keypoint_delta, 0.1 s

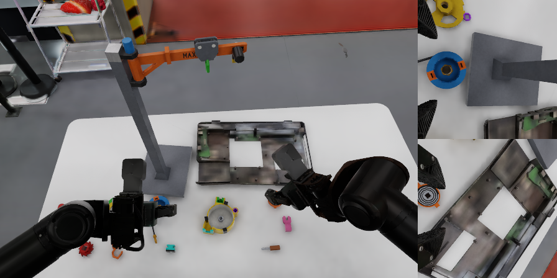R 161 771 364, -22 82 53, 80 -16 58, 60. L -196 781 303, 2 89 45, 100 -1 -2, 85. Camera 845, -4 82 56, 100 5 0

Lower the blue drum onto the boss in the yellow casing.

R506500490494502489506510489 L500500500505500500496500500
